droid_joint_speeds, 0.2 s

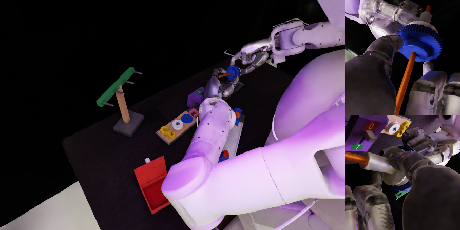R joints 75 -70 7 119 -76 9 -22, 410 -101 214, -3 57 -82, -100 6 8, 14, tips -53 -84 193, -47 -102 193, -28 -77 100, -9 -79 93, 10 -87 83. L joints 48 -40 12 101 -54 -27 12, 409 -51 219, 2 -100 -5, 98 3 -17, 43, tips -53 70 198, -51 122 199, -23 75 103, -3 77 97, 16 85 87. Camera 59 525 703, 52 -42 -75, -63 -78 -1

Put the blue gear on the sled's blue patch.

[0.00, 0.00, 0.00, 0.00, 0.00, 0.00, 0.00, 1.00, 0.000, 0.000, 0.000, 0.000, 0.000, 0.000, 0.000, 0.000, 0.000, 0.000, 0.000, 0.000, 0.000, 0.000, 0.000, 0.00, 0.04, -0.01, -0.03, -0.01, -0.01, 0.00, 1.00, 0.017, 0.031, -0.008, 0.009, -0.023, -0.006, 0.000, 0.000, 0.000, 0.000, 0.000, 0.000, 0.000, 0.000, 0.000]
